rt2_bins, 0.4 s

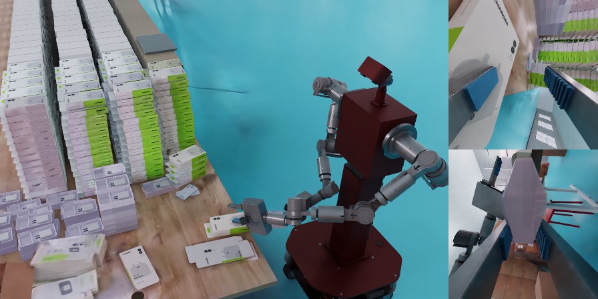R 411 52 -6, 91 39 11, 13 -1 -99, 27. L 631 20 74, 50 -78 -36, 20 -31 93, 63. Base. Head 0 54. Camera 1155 1297 1339, -29 -77 -56, -94 35 0

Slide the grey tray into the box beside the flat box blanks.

0 137 129 132 128 125 130 178 128 128 126 128 128 127 34 128 128 128 128 128
